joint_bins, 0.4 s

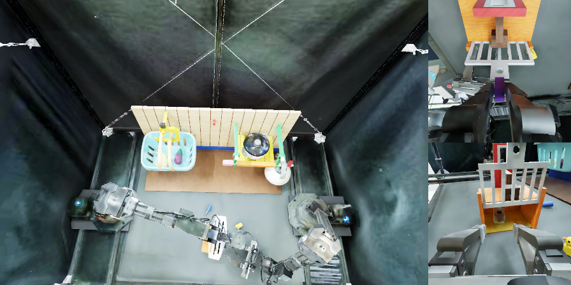R joints 52 31 39 77 -76 -18, -168 -81 46, 35 92 -17, 94 -35 0, 41. L joints -15 21 -16 3 59 -7, -134 -55 170, -6 -41 -91, 99 -17 1, 12. Camera -216 12 1228, 44 -1 -90, 2 -100 2

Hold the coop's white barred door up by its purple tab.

128 125 129 126 129 126 167 128 128 128 128 128 128 0
